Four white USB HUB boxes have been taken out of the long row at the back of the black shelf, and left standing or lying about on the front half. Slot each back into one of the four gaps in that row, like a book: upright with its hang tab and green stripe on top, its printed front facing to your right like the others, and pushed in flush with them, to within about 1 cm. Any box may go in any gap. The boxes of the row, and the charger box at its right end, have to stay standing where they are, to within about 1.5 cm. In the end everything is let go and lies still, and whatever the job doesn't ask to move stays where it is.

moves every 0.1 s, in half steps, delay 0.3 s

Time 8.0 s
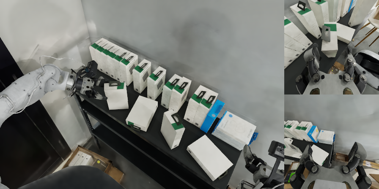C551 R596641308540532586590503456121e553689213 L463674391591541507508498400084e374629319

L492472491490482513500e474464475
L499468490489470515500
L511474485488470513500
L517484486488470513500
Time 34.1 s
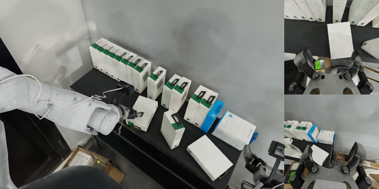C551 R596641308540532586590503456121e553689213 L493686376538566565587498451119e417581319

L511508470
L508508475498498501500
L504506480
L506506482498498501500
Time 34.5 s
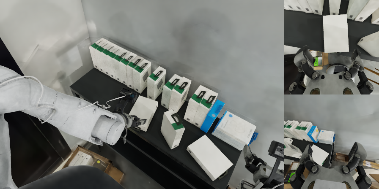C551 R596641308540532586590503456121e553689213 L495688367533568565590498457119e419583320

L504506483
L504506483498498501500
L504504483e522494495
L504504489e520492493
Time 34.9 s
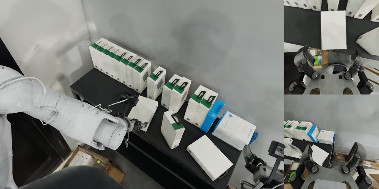C551 R596641308540532586590503456121e553689213 L496689364531569565591498459119e421584320

L502500499
hold
hold
hold
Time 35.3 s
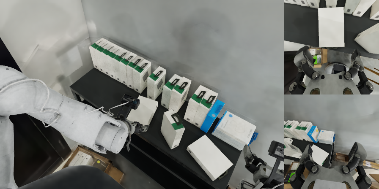C551 R596641308540532586590503456121e553689213 L497690361530570565591498459119e424583320

hold
L510522518500496500500
L519540531
L518538524
L513530521
L513526521
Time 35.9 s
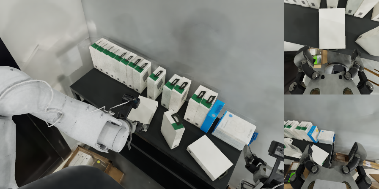C551 R596641308540532586590503456121e553689213 L498692364529570566592498461119e426584320

L510526521
L507522518
L502514509
L504512507
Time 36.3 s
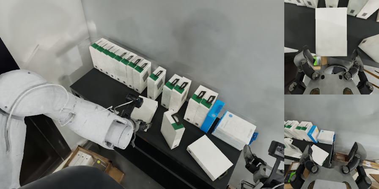C551 R596641308540532586590503456121e553689213 L501698368529569566592498461119e430589323

L504512507
L503514510
L502514509
L502514509
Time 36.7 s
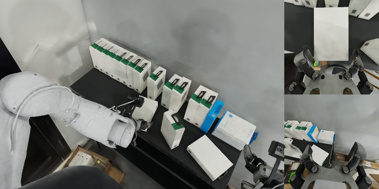C551 R596641308540532586590503456121e553689213 L502700371529569566592498461119e432591324

L504512507
L503508503
L501504502
hold
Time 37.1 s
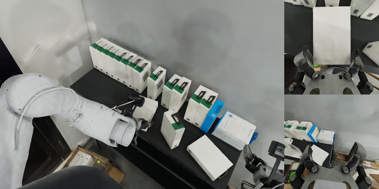C551 R596641308540532586590503456121e553689213 L502703372529569566592498461120e433593324

hold
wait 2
L500502497500500500465
L500502497500500500465
L499502498500500500474
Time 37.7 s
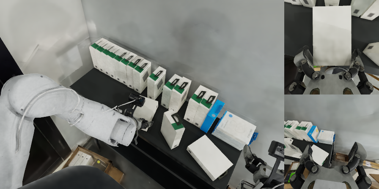C551 R596641308540532586590503456121e553689213 L503703373529570566592498461120e434594325

L499502498500500500475
L500500497500500500475
L499500498500500500475
L497478497495494497490
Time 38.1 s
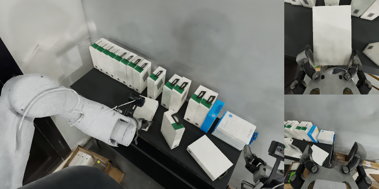C551 R596641308540532586590503456121e553689213 L503703373529569566592498461111e434594325

L495458497488488492490
L496448498483480486490
L498448501479476481490
L500454500478474480490
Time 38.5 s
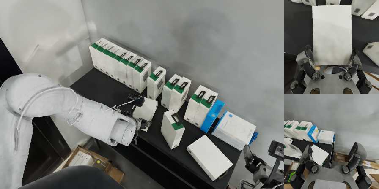C551 R596641308540532586590503456121e553689213 L502702372528572564593496464110e432593324

L498454501479474481490
L498456501479474481490
L500456503479474481490e454500502
L500458503479474481490e456502501
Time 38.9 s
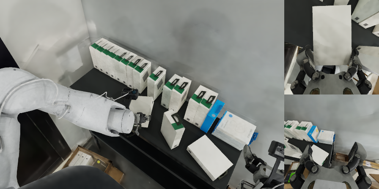C551 R596641308540532586590503456121e553689213 L500695371526578557596483480110e425589324

L500460503478474480490
L498462501478474480490
L497462503479474481490
L497462503479474481490
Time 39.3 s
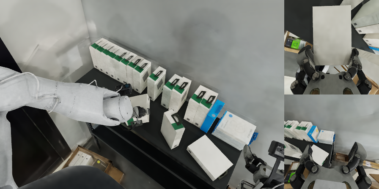C551 R596641308540532586590503456121e553689213 L499688370526585547595468505110e415589324

L498462504478474480490
L498462504478474480490
L497464503479474481490e478492490
L497464505479474481490e481490490
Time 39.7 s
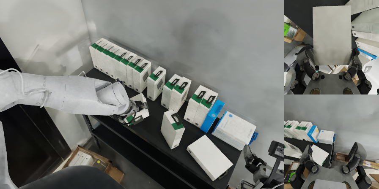C551 R596641308540532586590503456121e553689213 L498683369528588538588461526110e410589323

L494464508480474483490
L491466508477472483490
L492466506477472483490
L491466511477474483490
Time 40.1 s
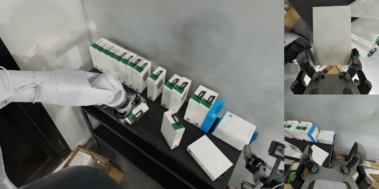C551 R596641308540532586590503456121e553689213 L497676368535590526574456551110e404589322

L492466512477474483490
L493478522477472483490
L495488528479474484490
L497500534479474484490
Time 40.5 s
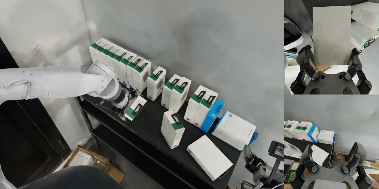C551 R596641308540532586590503456121e553689213 L496671368542589517557460572110e400589321

L502506533477472483490
L504512533476472481490
L506514532477474483490
L506514532476472484490
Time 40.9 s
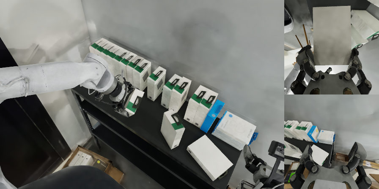C551 R596641308540532586590503456121e553689213 L496669373550586511538468587110e398592322

L509514532476472484490
L509514532479476484490e458628531
L512508527479478481490
L511506522483480483490
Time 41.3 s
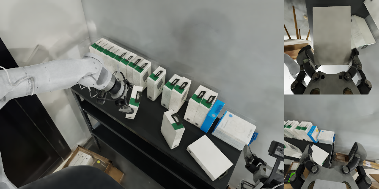C551 R596641308540532586590503456121e553689213 L497672378558581506519479596110e399595324

L507506520486484486490
L507506515489488491490
L507504515491488492490
L505504515491490492490
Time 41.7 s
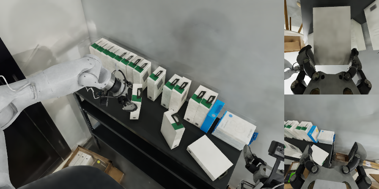C551 R596641308540532586590503456121e553689213 L498675383564577505503491600109e393617329

L506502513491490492490
L505502512492492494490
L504498505496496495490
L503496503
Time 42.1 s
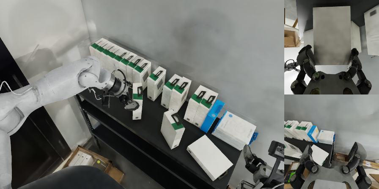C551 R596641308540532586590503456121e553689213 L499676385568574505495498600109e393626329

L500496503
L500494503
L500494503
L500494503
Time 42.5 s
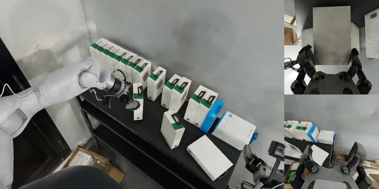C551 R596641308540532586590503456121e553689213 L500677386569572504492502600109e393630329

L500496503
L500496503
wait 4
L500506500
L500512500
L500514500
L499516498
L500518497e503524497
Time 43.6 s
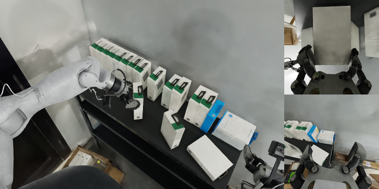C551 R596641308540532586590503456121e553689213 L500677387569572505492501600109e393630329

L500516497e504528499
L503516495
L502516496
L500514497
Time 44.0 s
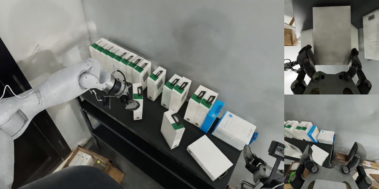C551 R596641308540532586590503456121e553689213 L499679387569572505492501600109e393632329

L500500500
L500500500500500500490
hold
hold
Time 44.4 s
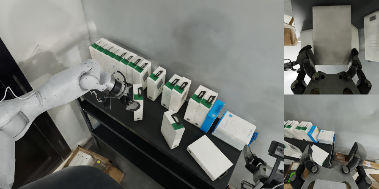C551 R596641308540532586590503456121e553689213 L500680387570571505492501600109e393635329

hold
hold
L500502497500500500514
L499500498500500500513
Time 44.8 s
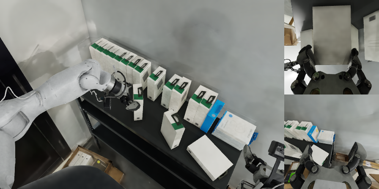C551 R596641308540532586590503456121e553689213 L500680387570571505491501600109e393634329

L476478497500500500510
L453456498
L449444499506504508500e468492488
L456444495512510514500e482494491
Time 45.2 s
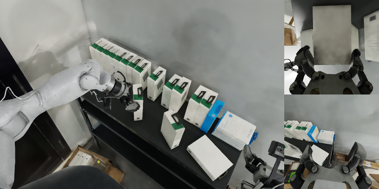C551 R596641308540532586590503456121e553689213 L499679387570571505492501600118e392634329

L478456490517516517500
L489468493521518522500
L501472492522520523500
L502472490522522526500
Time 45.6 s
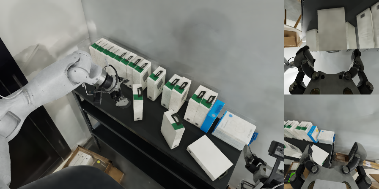C551 R596641308540532586590503456121e553689213 L490670386565576506496496600119e388632327

L502476490522522526500
L505476493524520525500
L505480493524520525500
L508480491522520526500
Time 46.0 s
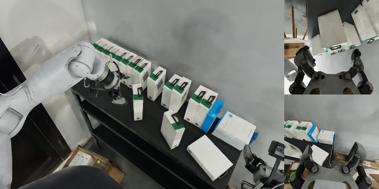C551 R596641308540532586590503456121e553689213 L489665385554584509510483598119e391629329

L508480491522520526500
L508480491522522526500e524458506
L507482489523522527500e521450503
L505482490523520527500
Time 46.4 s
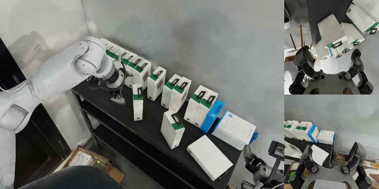C551 R596641308540532586590503456121e553689213 L490660383538591518530470591119e398625331

L507484489523520527500
L507486489523520527500
L510488487525520526500e518428490
L510488487524520525500e516388476
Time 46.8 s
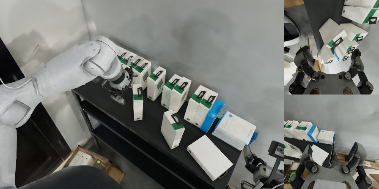C551 R596641308540532586590503456121e553689213 L491657381525593527548464580119e402617331

L502488490525520529500
L499490493526518530500
L505498488525520529500
L508502485523520527500e536442475
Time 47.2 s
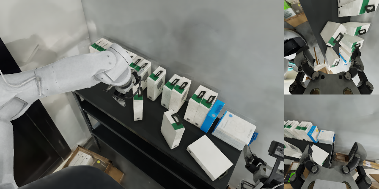C551 R596641308540532586590503456121e553689213 L494655378514591539566462565119e407604329

L505504485523520527500
L507506486523520527500
L507512486523520527500e538468480
L507512484522520529500
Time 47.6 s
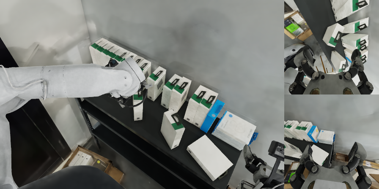C551 R596641308540532586590503456121e553689213 L496655375503585553580467549119e414591325

L505514485523520527500
L505516488523520527500
L505520488519518526500e545474475
L505518488517516523500e548468470
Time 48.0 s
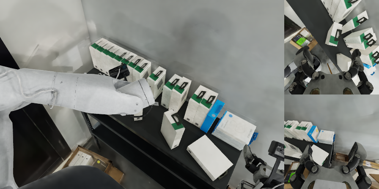C551 R596641308540532586590503456121e553689213 L498656372497575566592476532119e421585321

L502508493516512518500
L502510496513510515500
L502510496512510514500
L502514493512510514500e540474466
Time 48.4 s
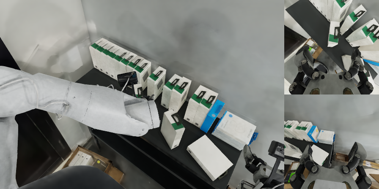C551 R596641308540532586590503456121e553689213 L499660370494565576598488518119e429581317

L502514493512510514500e547468457
L497502500511506509500
L497500503
Le506494492
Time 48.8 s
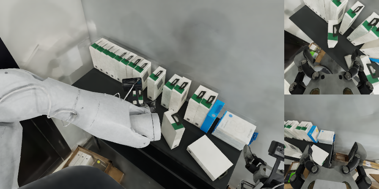C551 R596641308540532586590503456121e553689213 L500662368494560580599494511119e435579315

Le506494492
L497496503
L497498503
hold
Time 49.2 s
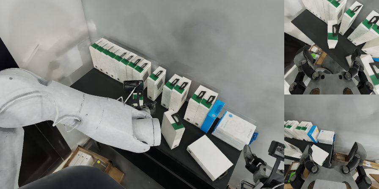C551 R596641308540532586590503456121e553689213 L500663368494556582600498508119e439577311

hold
hold
hold
hold
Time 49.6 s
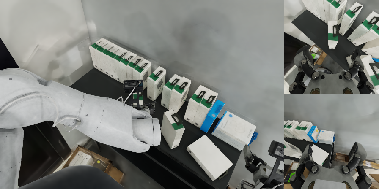C551 R596641308540532586590503456121e553689213 L500663368494556583600498509119e439576310

L504524517498500501461
L507542533498502501461
L502542527498500501472e527512501
L498534523500498500491e529502488
L498522525
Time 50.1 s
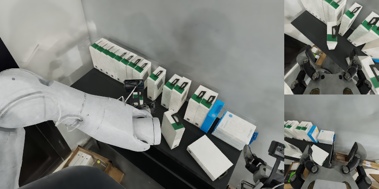C551 R596641308540532586590503456121e553689213 L501664370495556583600498507100e440577311

L495524525
L497526518e518504493
L498516510e521494482
L498506510
